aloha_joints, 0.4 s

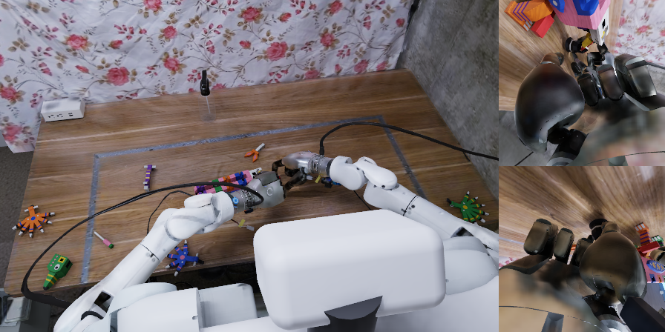R joints -40 -49 -38 -101 -25 -2 21, 542 -84 39, -8 50 -86, -98 -18 -2, 28, tips 1 -153 238, 2 -191 240, 9 -149 145, 31 -152 139, 49 -153 126. L joints 43 42 39 -117 98 -30 -2, 469 -36 85, 56 -11 -82, 34 -88 35, 19, tips -31 157 224, -30 184 221, -17 158 128, 3 162 122, 21 171 111. Camera -174 120 1060, 61 -9 -78, -15 -99 0
[0.754, 0.734, 0.687, -2.037, 1.707, -0.524, -0.039, 0.20, -0.031, 0.157, 0.224, -0.030, 0.184, 0.221, -0.017, 0.158, 0.128, 0.003, 0.162, 0.122, 0.021, 0.171, 0.111, -0.701, -0.863, -0.663, -1.763, -0.430, -0.030, 0.370, 0.29, 0.001, -0.153, 0.238, 0.002, -0.191, 0.240, 0.009, -0.149, 0.145, 0.031, -0.152, 0.139, 0.049, -0.153, 0.126]

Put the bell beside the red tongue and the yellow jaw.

[0.754, 0.734, 0.687, -2.037, 1.708, -0.524, -0.039, 0.23, -0.031, 0.157, 0.224, -0.030, 0.183, 0.221, -0.017, 0.158, 0.128, 0.003, 0.162, 0.122, 0.021, 0.171, 0.111, -0.696, -0.858, -0.666, -1.755, -0.427, -0.028, 0.376, 0.44, -0.001, -0.148, 0.240, 0.001, -0.195, 0.241, 0.009, -0.149, 0.145, 0.031, -0.152, 0.139, 0.049, -0.153, 0.126]
